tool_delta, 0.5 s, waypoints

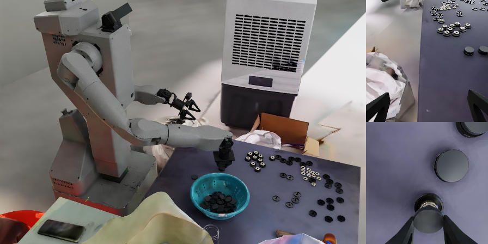R 207 1276 1452, -2 98 20, 99 -1 10, 32. L 77 1165 1779, 87 38 -32, -36 2 -93, 89. Camera 1307, 0 56 83, 100 0 0

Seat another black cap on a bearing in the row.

R505500505500500500494 L500500500500500500499
